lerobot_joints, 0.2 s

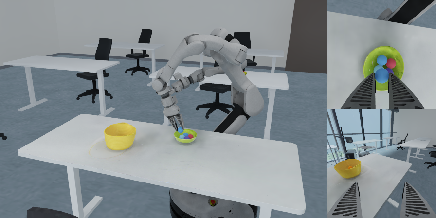R joints -128 4 7 -163 4 -17 6, 339 -261 217, 93 -1 -37, -2 -100 -1, 119. L joints -66 7 148 -97 -54 5 -57, 328 93 91, -37 11 -92, -68 64 35, 36. Camera 1019 1689 859, -32 -88 -34, -94 34 0
{"right_j1.pos": -127.6, "right_j2.pos": 4.5, "right_j3.pos": 7.2, "right_j4.pos": -162.7, "right_j5.pos": 4.5, "right_j6.pos": -16.6, "right_j7.pos": 5.6, "right_grip.pos": 99, "left_j1.pos": -66.1, "left_j2.pos": 7.1, "left_j3.pos": 147.7, "left_j4.pos": -97.3, "left_j5.pos": -54.4, "left_j6.pos": 4.7, "left_j7.pos": -56.7, "left_grip.pos": 30}

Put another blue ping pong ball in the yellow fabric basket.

{"right_j1.pos": -127.6, "right_j2.pos": 4.5, "right_j3.pos": 7.2, "right_j4.pos": -162.7, "right_j5.pos": 4.5, "right_j6.pos": -16.6, "right_j7.pos": 5.6, "right_grip.pos": 99, "left_j1.pos": -67.8, "left_j2.pos": 7.6, "left_j3.pos": 147.4, "left_j4.pos": -96.3, "left_j5.pos": -54.1, "left_j6.pos": 5.5, "left_j7.pos": -55.0, "left_grip.pos": 28}
